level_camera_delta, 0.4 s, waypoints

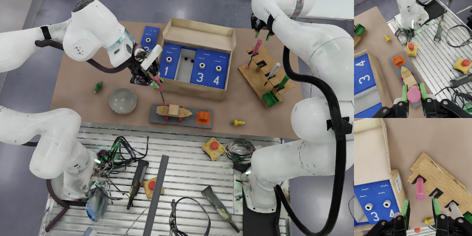R 359 895 720, 0 100 -1, 95 -1 -32, 41. L -57 848 475, 57 77 -27, -49 6 -87, 19. Camera 1162, 1 93 37, 100 -1 0

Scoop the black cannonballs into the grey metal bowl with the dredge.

R516502469487481499499 L500500500500500500482
